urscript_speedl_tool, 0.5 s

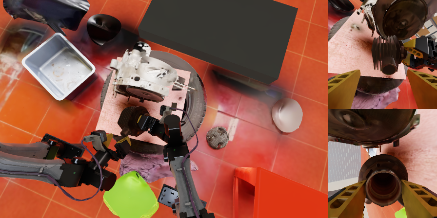R -76 723 97, -69 52 50, 55 83 -11, 62. L -190 710 23, 44 49 75, 84 -53 -14, 93. Camera 834, 0 98 20, 100 0 0

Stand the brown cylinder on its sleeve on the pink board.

speedl(in_tool([0.002, 0.000, 0.001, 0.00, 0.00, 0.00]), a=5) # right
rq_move(196) # right
speedl(in_tool([-0.007, 0.010, 0.034, 0.00, 0.04, -0.01]), a=5) # left
rq_move(0) # left
